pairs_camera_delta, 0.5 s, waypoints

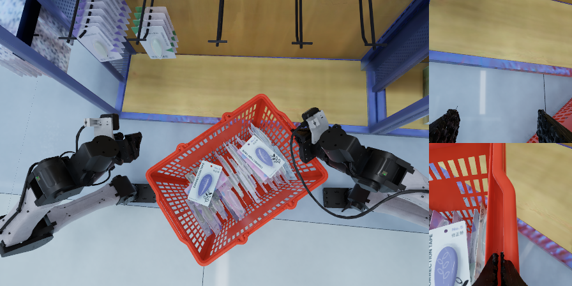R 231 -29 742, -47 -40 78, 83 -51 24, 5. L -243 -18 733, 26 -48 84, 95 -1 -30, 62. Camera 978, -9 -21 -97

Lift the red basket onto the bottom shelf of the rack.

R: position x=-3 y=+28 z=-13 rotation rx=+1.1 ry=+1.4 rz=+9.3 grip=-5 | L: position x=+0 y=+0 z=+0 grip=-1
